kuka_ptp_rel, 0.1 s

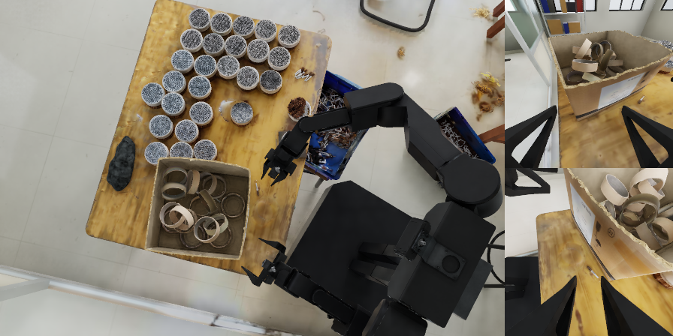R joints -52 28 68 -78 -49 42 30, 452 0 109, 7 77 -64, 100 -4 6, 36. L joints -14 -5 2 124 5 1 -41, 366 231 137, 93 1 -37, 0 -100 -1, 99. Camera 405 178 1413, 9 -14 -99, -85 -53 0

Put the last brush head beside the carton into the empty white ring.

R: PTP_REL {A1 0.05, A2 -0.73, A3 0.21, A4 1.58, A5 1.65, A6 0.57, A7 -1.73}
R: GRIP(36.2)
